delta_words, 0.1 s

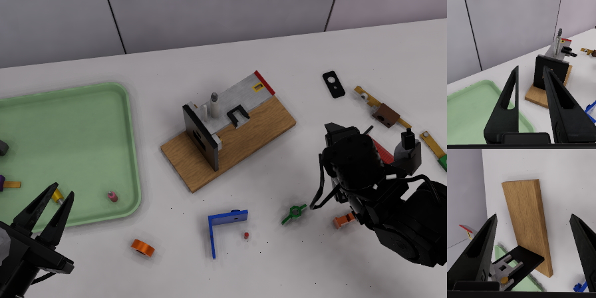R 170 793 309, -13 69 71, 21 72 -66, 67. L -209 655 185, 46 0 89, 89 0 -46, 22. Camera 912, 0 93 36, 100 0 0

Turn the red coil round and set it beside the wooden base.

R right 17 down 3 away 1 tipnear 5 cw 6 tipleft 6 open 1 L right 0 open 1
